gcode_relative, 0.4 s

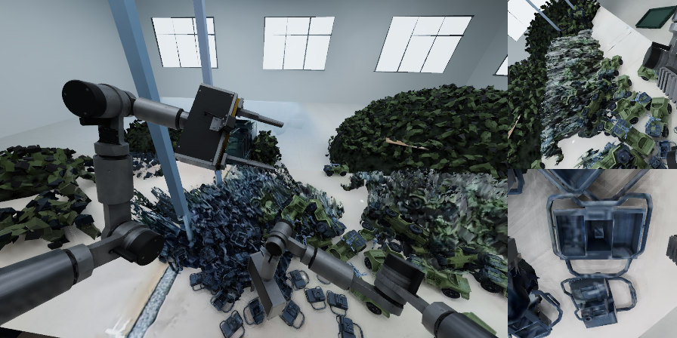R 399 -25 62, -5 12 -99, -91 -41 0, 92. L 467 -40 639, -9 -97 -23, -71 23 -67, 92. Base. Camera 137 1 787, 85 -1 -53, 0 -100 1

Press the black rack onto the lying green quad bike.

T1 G91 G1 X-10.7 Y6.0 Z-9.0 A-0.1 B0.2 C0.3 S92.0
